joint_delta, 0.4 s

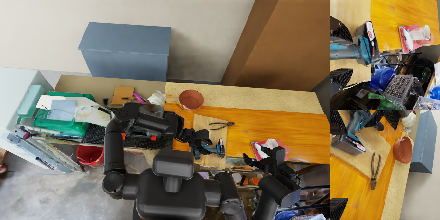R joints 28 -25 -74 -152 -8 74 87, 263 -438 233, 74 32 -59, 39 -92 -1, 105. L joints 86 166 73 -107 80 23 -2, 305 -238 112, -7 -77 -63, -99 11 -3, 48. Camera -128 35 1239, 52 2 -85, 7 -100 2

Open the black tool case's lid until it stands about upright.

L500498501499497496495485
